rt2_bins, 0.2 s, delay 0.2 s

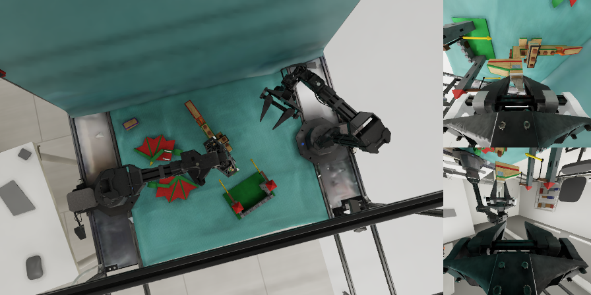R 84 -200 366, -68 71 -19, -72 -70 -5, 46. L 19 -29 254, 10 -20 -97, 93 37 2, 30. Camera -94 22 1495, 12 -4 -99, -24 -97 1

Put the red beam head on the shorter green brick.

0 128 128 128 127 129 128 74 128 128 127 129 128 128 255
